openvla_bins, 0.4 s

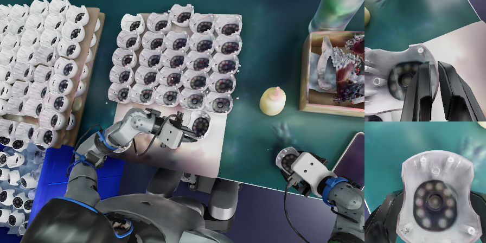R 286 108 610, -30 -32 90, 65 -76 -5, 61. L 34 45 657, 88 30 36, -37 91 17, 8. Camera 709, -27 -17 -95

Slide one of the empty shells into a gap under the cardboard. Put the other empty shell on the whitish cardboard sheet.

122 125 130 128 131 130 63 115 128 125 126 129 118 0
